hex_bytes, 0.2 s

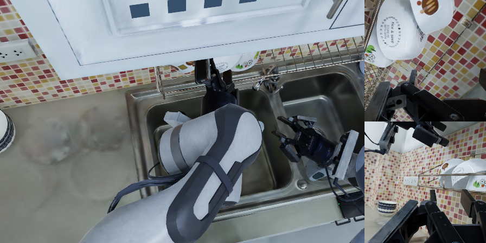R 264 862 354, -86 -40 33, 42 -17 89, 40. L 84 677 443, 5 14 99, -57 -81 15, 86. Camera 1113, 0 92 39, 100 0 0

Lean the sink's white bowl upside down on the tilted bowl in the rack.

8008008008008008008AD81582A76A84983E80405D
